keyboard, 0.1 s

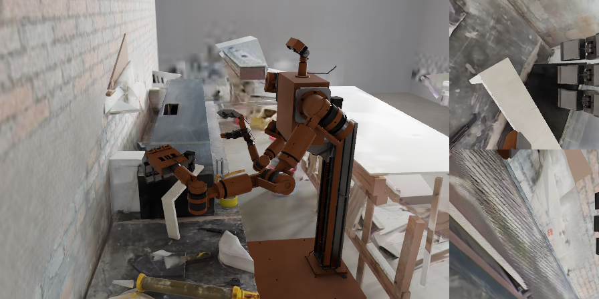R -7 715 2282, -92 39 -8, 8 0 -100, 114, tips -129 -30 147, -226 -162 111, -204 -195 108, -176 -221 95. L -207 690 1519, 16 98 12, -97 13 19, 72, tips -134 53 134, -164 135 130, -140 163 128, -113 186 116. Camera 960, 0 34 94, 100 0 0

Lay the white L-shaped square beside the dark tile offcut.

L> r1
